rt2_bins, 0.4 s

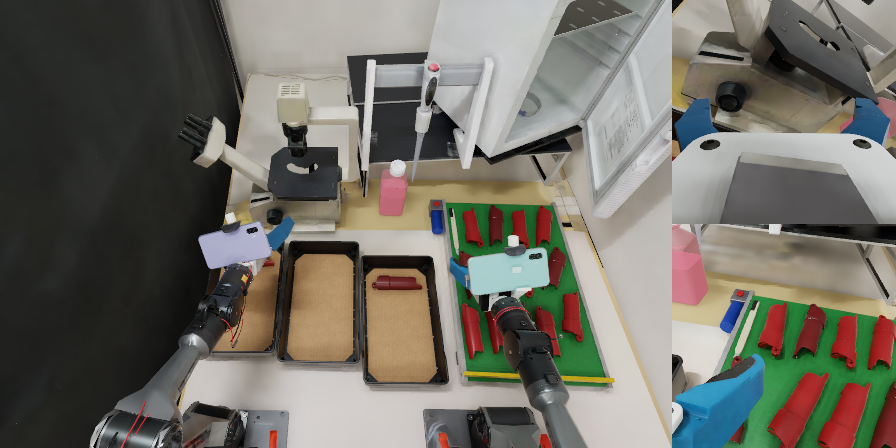R 339 -281 161, 88 -1 -47, 5 -99 12, 82. L 421 204 186, 93 -18 -32, 1 -85 52, 102. Camera -117 25 1007, 56 2 -83, 1 -100 -2

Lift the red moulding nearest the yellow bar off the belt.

0 86 128 115 132 160 130 126 97 92 128 85 168 121 81
